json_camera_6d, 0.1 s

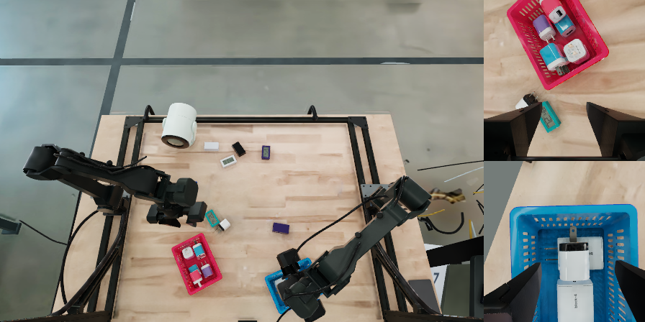R 142 378 859, -32 52 79, -38 -84 39, 53. L -178 205 923, 29 66 69, -95 9 31, 53. Camera 1027, 0 -43 -91
{"right": {"position": [0.142, 0.378, 0.859], "rotation": [-0.867, 0.180, -0.464, -0.384, -0.835, 0.393], "gripper": 0.053}, "left": {"position": [-0.178, 0.205, 0.923], "rotation": [-0.141, 0.743, -0.655, -0.946, 0.094, 0.311], "gripper": 0.053}}

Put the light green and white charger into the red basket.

{"right": {"position": [0.142, 0.378, 0.859], "rotation": [-0.867, 0.180, -0.465, -0.385, -0.835, 0.394], "gripper": 0.054}, "left": {"position": [-0.196, 0.187, 0.947], "rotation": [-0.236, 0.778, -0.582, -0.950, -0.057, 0.308], "gripper": 0.054}}
